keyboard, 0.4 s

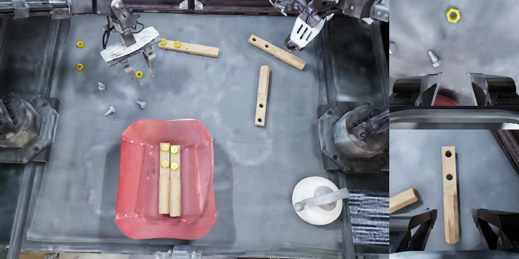R 282 749 510, -22 96 15, 56 0 83, 48. L -135 744 391, 19 93 -32, 85 1 53, 34. Camera 831, 0 95 30, 100 0 0

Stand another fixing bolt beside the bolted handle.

R> s1 x1 L> a27 f13 s41 k5 q16 l6
